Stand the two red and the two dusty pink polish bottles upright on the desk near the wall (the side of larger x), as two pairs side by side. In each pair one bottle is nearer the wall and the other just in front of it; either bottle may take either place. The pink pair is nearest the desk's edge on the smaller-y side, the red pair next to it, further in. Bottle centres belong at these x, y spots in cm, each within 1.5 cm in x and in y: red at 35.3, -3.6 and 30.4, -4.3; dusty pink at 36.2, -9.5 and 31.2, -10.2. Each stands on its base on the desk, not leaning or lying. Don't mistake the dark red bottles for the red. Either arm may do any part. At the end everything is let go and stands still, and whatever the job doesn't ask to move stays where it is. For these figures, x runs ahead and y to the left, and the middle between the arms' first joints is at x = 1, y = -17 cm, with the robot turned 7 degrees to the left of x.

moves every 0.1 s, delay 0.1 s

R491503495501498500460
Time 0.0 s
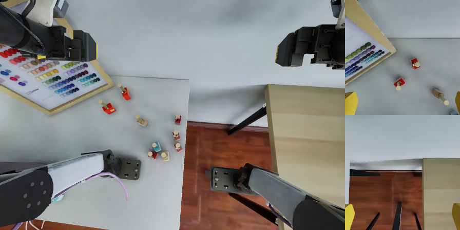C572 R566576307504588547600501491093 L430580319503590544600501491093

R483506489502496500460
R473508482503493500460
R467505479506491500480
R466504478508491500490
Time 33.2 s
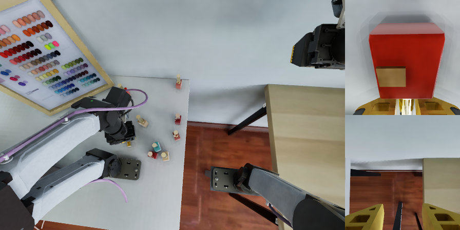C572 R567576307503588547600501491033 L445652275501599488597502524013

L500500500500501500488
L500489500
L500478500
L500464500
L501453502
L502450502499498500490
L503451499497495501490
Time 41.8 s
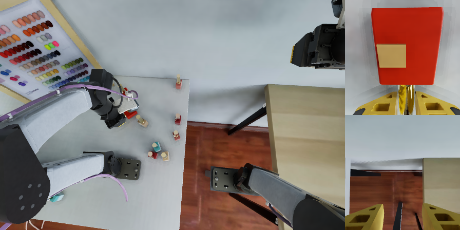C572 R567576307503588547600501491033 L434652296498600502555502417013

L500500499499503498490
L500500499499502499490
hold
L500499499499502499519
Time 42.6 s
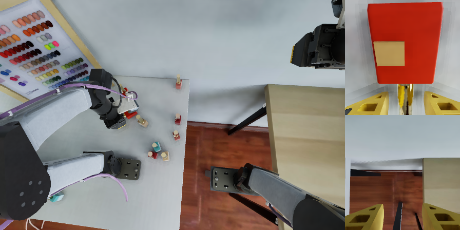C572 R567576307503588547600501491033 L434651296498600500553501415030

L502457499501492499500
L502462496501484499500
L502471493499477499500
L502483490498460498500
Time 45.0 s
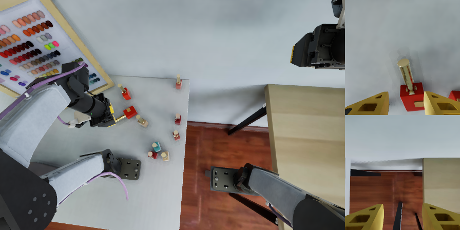C572 R567576307503588547600501491033 L432641294518598503462504593030

L507500506513479482500
L507498506511486487500
L507496507508492492500
L507495508506496495500
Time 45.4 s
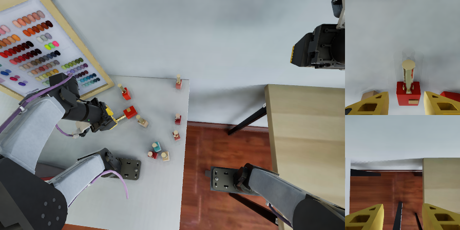C572 R567576307503588547600501491033 L432642294529595514449503586030

L506496505504497497500
L505496504504497498500
L504497503503498498500
L504497502503499499500
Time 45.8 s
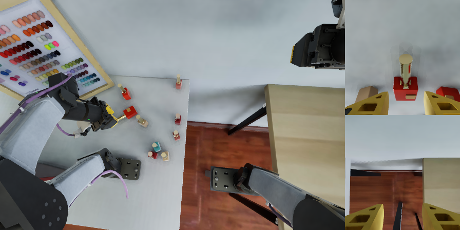C572 R567576307503588547600501491033 L433641295531594517447502585030

L503499501
hold
hold
hold
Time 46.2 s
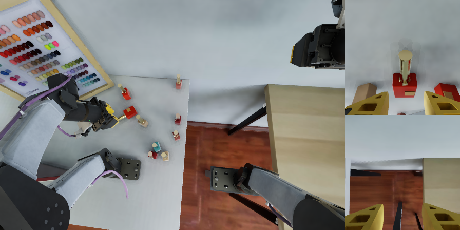C572 R567576307503588547600501491033 L433641295531593519446501584030

hold
L502509501
L504516503
L504519503
L502518505
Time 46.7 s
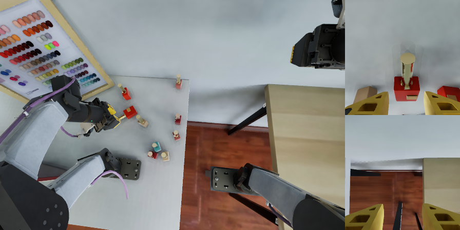C572 R567576307503588547600501491033 L435644295532593518447501585030

L500515506
L500513505
L500512504
L500510503
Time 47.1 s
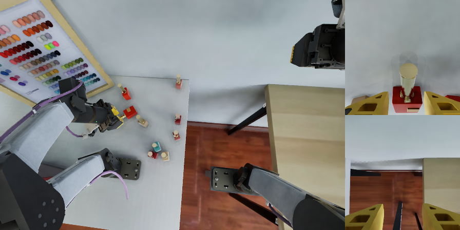C572 R567576307503588547600501491033 L435648296532593519447501585030

L499510502
L499511502
L499511501
L499509500
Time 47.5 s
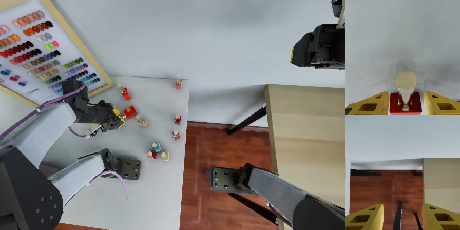C572 R567576307503588547600501491033 L436651297532593520446500584030

L499506500
L499504500
L499504499
L500504498
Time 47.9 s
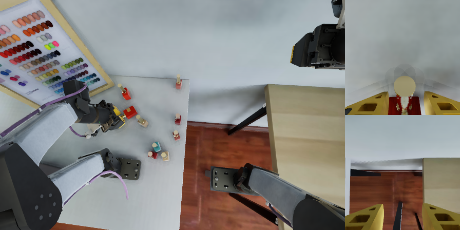C572 R567576307503588547600501491033 L436651297531593521446499584030

L500504498
L500503498
L499502499
hold
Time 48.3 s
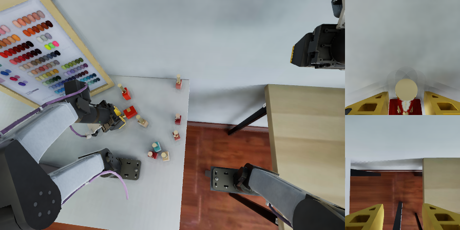C572 R567576307503588547600501491033 L436652297532593519446501584030

hold
hold
hold
L499500500499500501469
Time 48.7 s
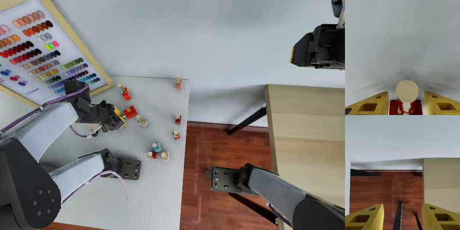C572 R567576307503588547600501491033 L436652297532593519446501584030

L499500500499500500469
L499500500500500500488
L499500500500500500488
L499500500500500500488
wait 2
L500495500
L500491500
L500484500
L500478500
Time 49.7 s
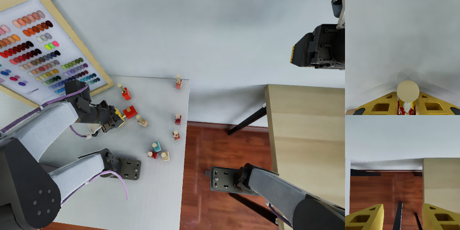C572 R567576307503588547600501491033 L436652296532593518446502584013

L500468501499506503490
L500462500497511507490
L501461498495517510490
L502464493493521512490
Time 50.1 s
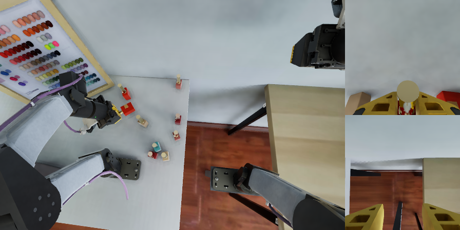C572 R567576307503588547600501491033 L435642299527595515453500588013

L500467488492522513490
L499469486491522514490
L498470486492522515490
L498471487492523516490
